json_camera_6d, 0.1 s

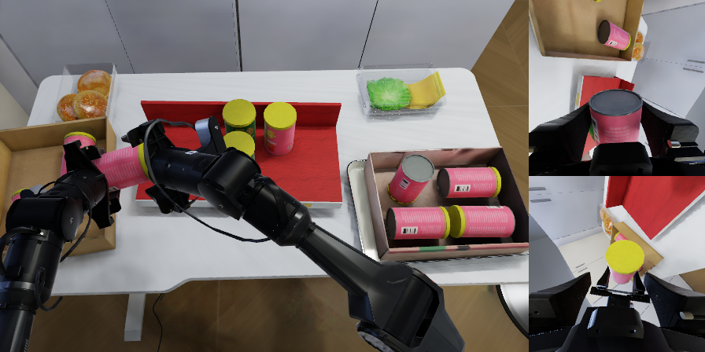R -195 -20 646, -70 -12 71, 26 88 40, 89. L -281 -5 707, -4 -28 96, -27 -92 -28, 68. Camera 846, 0 -48 -88
{"right": {"position": [-0.195, -0.020, 0.646], "rotation": [0.666, -0.466, 0.583, 0.261, 0.877, 0.404], "gripper": 0.089}, "left": {"position": [-0.281, -0.005, 0.707], "rotation": [-0.961, 0.273, 0.040, -0.273, -0.920, -0.280], "gripper": 0.068}}

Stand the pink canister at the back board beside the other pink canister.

{"right": {"position": [-0.193, -0.019, 0.649], "rotation": [0.671, -0.471, 0.572, 0.274, 0.875, 0.399], "gripper": 0.090}, "left": {"position": [-0.280, -0.009, 0.699], "rotation": [-0.957, 0.285, 0.059, -0.289, -0.907, -0.307], "gripper": 0.062}}
